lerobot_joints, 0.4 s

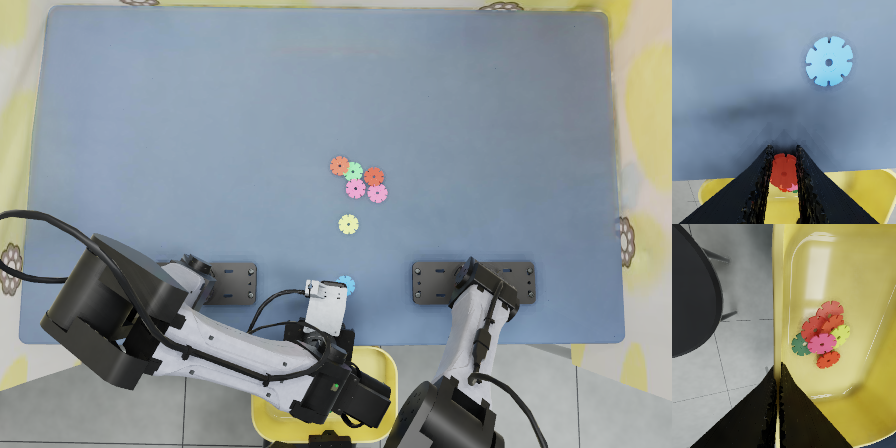R joints 143 130 84 -57 13 54, -259 10 -49, 31 6 -95, 95 1 31, 3. L joints -118 91 47 -52 -11 -112, -76 22 14, 21 -1 -98, -14 -99 -2, 23. Camera -3 -13 847, 12 1 -99, 0 -100 -1
{"right_j1.pos": 143.5, "right_j2.pos": 130.0, "right_j3.pos": 84.3, "right_j4.pos": -56.9, "right_j5.pos": 13.3, "right_j6.pos": 53.5, "right_grip.pos": 3, "left_j1.pos": -118.5, "left_j2.pos": 90.6, "left_j3.pos": 47.3, "left_j4.pos": -52.2, "left_j5.pos": -11.3, "left_j6.pos": -111.7, "left_grip.pos": 25}

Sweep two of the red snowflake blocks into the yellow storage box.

{"right_j1.pos": 143.5, "right_j2.pos": 130.0, "right_j3.pos": 84.3, "right_j4.pos": -56.9, "right_j5.pos": 13.3, "right_j6.pos": 53.5, "right_grip.pos": 0, "left_j1.pos": -120.8, "left_j2.pos": 88.6, "left_j3.pos": 53.7, "left_j4.pos": -59.3, "left_j5.pos": -8.6, "left_j6.pos": -109.7, "left_grip.pos": 24}
